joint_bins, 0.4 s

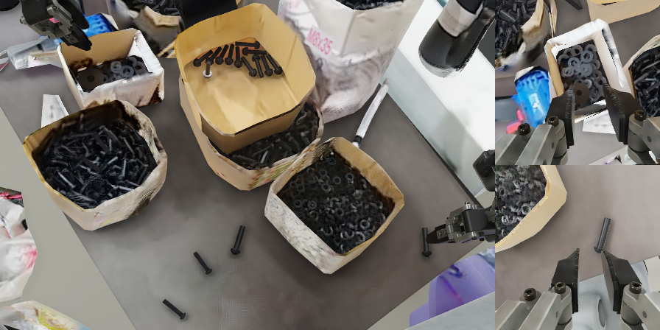R joints -149 13 73 144 122 -17 44, 203 -220 55, 20 24 -95, -21 -94 -28, 22. L joints 134 66 -70 -63 -64 -1 62, 574 117 144, -8 -37 -92, -98 18 2, 25. Camera 68 187 860, 35 -24 -90, -38 -92 10

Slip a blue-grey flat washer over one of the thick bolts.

132 116 129 125 146 132 139 55 137 137 123 144 132 102 143 63
